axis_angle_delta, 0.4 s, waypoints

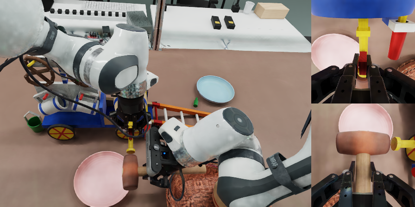R 155 120 121, 10 45 -89, 99 -1 11, 30. L 272 171 159, -17 1 -99, -2 -100 0, 12. Camera -107 182 745, 65 -14 -75, -9 -99 10

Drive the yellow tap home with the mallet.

right position: -0.1 -0.1 0.1; rotation: 0.74 0.30 0.60 0.3; gripper: 0.0
left position: 0.7 0.0 -0.1; rotation: 0.42 -0.23 -0.88 0.3; gripper: 0.0
